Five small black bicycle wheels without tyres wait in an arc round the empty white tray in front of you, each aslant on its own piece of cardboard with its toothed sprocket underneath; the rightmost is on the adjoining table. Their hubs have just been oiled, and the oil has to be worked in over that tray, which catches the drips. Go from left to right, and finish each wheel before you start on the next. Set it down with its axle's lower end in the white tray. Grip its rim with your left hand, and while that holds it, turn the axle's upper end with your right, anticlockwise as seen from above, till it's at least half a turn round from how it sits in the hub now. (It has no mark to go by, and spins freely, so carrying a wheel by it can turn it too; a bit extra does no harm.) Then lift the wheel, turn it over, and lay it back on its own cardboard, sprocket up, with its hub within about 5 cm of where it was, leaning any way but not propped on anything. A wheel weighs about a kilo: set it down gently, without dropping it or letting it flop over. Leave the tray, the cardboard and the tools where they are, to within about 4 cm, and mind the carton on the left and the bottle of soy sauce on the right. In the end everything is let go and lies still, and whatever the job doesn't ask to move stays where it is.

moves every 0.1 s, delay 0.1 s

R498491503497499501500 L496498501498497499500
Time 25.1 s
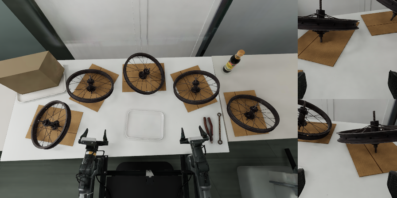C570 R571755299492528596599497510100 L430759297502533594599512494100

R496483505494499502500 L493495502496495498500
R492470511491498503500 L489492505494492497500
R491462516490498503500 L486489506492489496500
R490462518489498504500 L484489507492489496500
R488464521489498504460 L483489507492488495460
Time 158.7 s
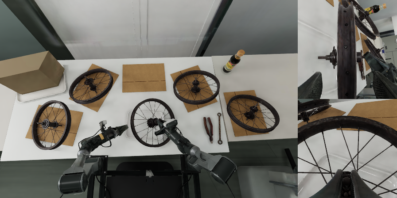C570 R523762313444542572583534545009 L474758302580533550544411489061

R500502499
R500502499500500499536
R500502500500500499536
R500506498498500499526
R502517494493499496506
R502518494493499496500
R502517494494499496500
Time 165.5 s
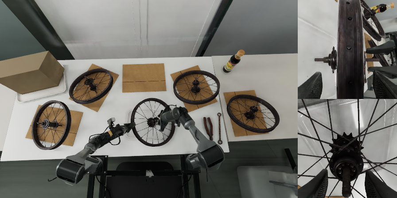C570 R524766312456590503473490404044 L484763306579537549545411495061

R499504498 L509500507
R499504498 L508500507
R500504498 L506499506
R500503499501499500460 L504498505501499500460
R500502499501499500460 L503497503501500500460
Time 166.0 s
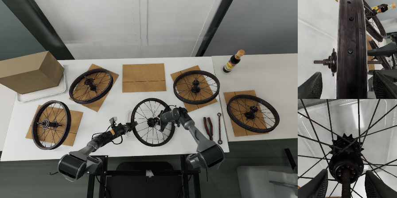C570 R524767312456590503473490404036 L487764308578537550545411495054

R500500500501499500472 L502497503501500500460
R500500500500500500492 L501499502501500500471
R500500500500500500492 L501499502501500500470
R500500500500500500492 L501499502501500500470
R500500500505490499492 L500499502
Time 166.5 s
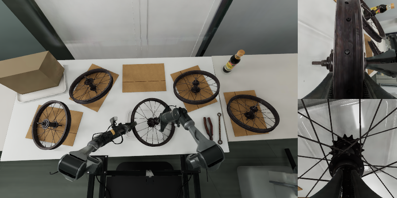C570 R524767312456590504474491404009 L487764308579537550545411495031

R500500500511480498492 L500499502
R500500500520462497492 L501499502
R500500500526449496492
R500500500530440495492
R499500500531438494492
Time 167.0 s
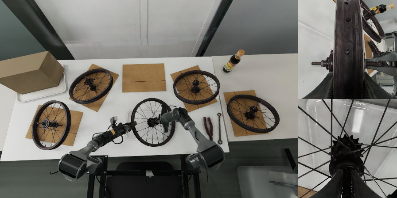C570 R524767312456590504508508401009 L488764308579536550545411495031

R499500500532438495492
R499499500532438495492
R499500499532437494492
R499500499532438494492
R499500499532438494492
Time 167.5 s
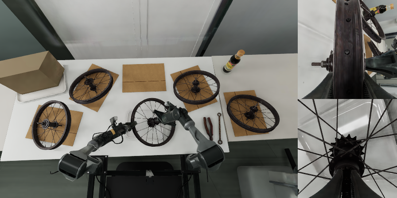C570 R523767313457590505583542463009 L488764309579536550545411494031

R499500499532437494492
R500500499532437494492
R500500499532437494492
R499500499532437494492
R500500499531438494492
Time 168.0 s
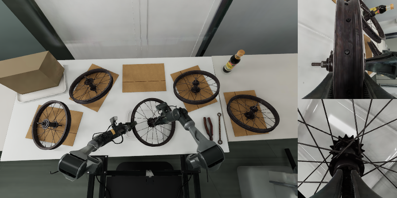C570 R523767313456590506575532558009 L488764309578536550545411494031

R500500499531438494492
R500500499532437494492
R500500499532437494492
R500500500532437494492
R500500500526448495492
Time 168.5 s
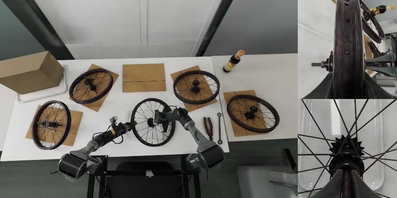C570 R522766312455589506499492600009 L488764309578536550545411494031

R500500500521458496492
R500500500512476498492
R500500500505488499492
R499500500501497500492
hold
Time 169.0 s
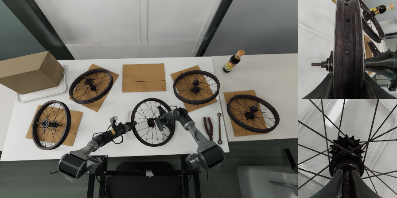C570 R522767311455589506454472584009 L488764309578536550545411494031

hold
L500500499500500500532
L500500500500500500532
L500500499500500500526
L500500499500500500506
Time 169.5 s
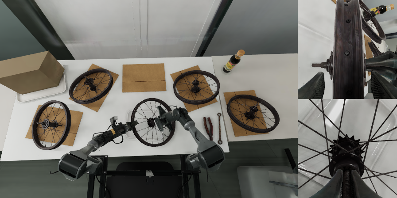C570 R522767311455589506454471584009 L488764309578536551545411494059

hold
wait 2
L492497495
L485494491
L475489488500498500500
L470486487500497500500
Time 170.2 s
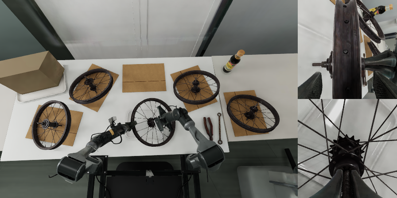C570 R522767311455589506454471584009 L485762308578536551545411493062

L476482503502491500482
L483480519504485499482
L490484521504487499492
L492480528504485499500
L493476533504483499500
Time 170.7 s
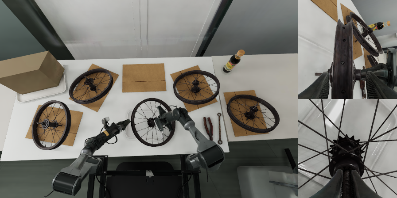C570 R522767311455589506454472584009 L477756311570534562546411496044

L494478529504485499500
R498494502502500501492 L494476530502484499500
R496488505503501503492 L495473532500483499500
R496487506504501503492 L496475529499485499500
R496482506504501503492 L495473527498487499500
